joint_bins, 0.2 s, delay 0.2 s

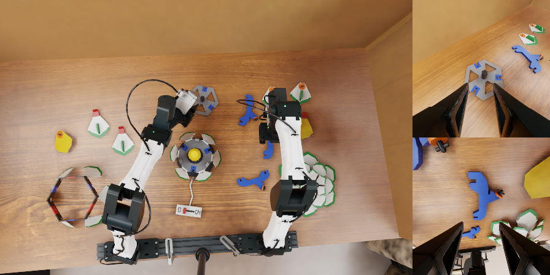R joints -3 132 113 -87 6 1, 380 -287 80, -25 -9 -96, -5 -99 10, 59. L joints -21 126 88 -3 19 14, 532 5 87, 57 -54 -62, -68 -74 2, 41. Camera 271 -28 1115, 12 -2 -99, -4 -100 1

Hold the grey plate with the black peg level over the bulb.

128 127 128 129 129 128 158 128 128 129 127 129 128 104
